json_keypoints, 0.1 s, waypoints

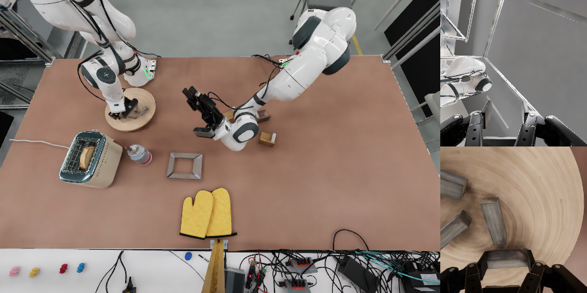R 283 -574 38, -3 -35 -94, 93 -36 10, 61. L 410 -95 406, -34 -58 74, 38 64 67, 49. Camera 828 28 931, -35 -1 -94, 0 100 -1
{"right": {"points": [286.3, -532.0, 150.1, 245.2, -559.3, 33.4, 320.9, -588.3, 41.9]}, "left": {"points": [450.5, -25.3, 317.1, 422.8, -72.5, 429.3, 396.9, -116.6, 383.3]}}

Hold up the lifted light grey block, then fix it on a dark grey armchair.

{"right": {"points": [287.8, -516.2, 225.6, 267.7, -551.8, 110.9, 306.0, -565.8, 116.0]}, "left": {"points": [450.8, -24.9, 317.3, 423.1, -72.0, 429.6, 396.8, -116.1, 383.3]}}
